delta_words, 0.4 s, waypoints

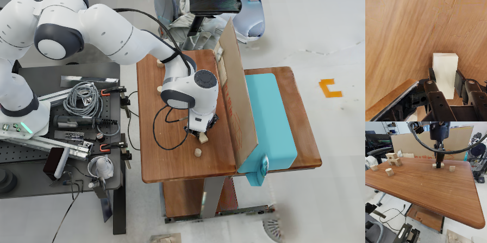R 69 1211 657, 1 100 -1, 88 0 47, 29. Camera 1226, 0 86 51, 100 0 0

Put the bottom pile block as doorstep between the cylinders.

R left 1 up 1 away 2 tipaway 0 close 29
